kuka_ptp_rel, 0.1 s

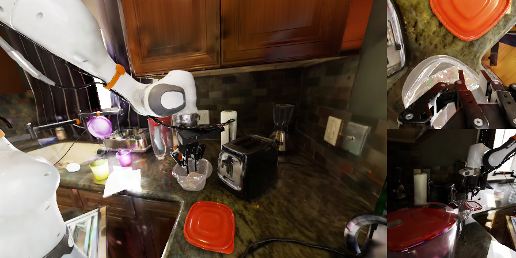R joints 37 -18 -39 -146 -17 133 -76, 434 -18 130, 1 -3 -100, -100 6 -1, 29. Camera 222 -421 426, 48 83 -29, 85 -52 -7

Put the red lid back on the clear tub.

PTP_REL {A1 -1.57, A2 -1.58, A3 -0.73, A4 -1.70, A5 -1.85, A6 0.59, A7 -0.50}
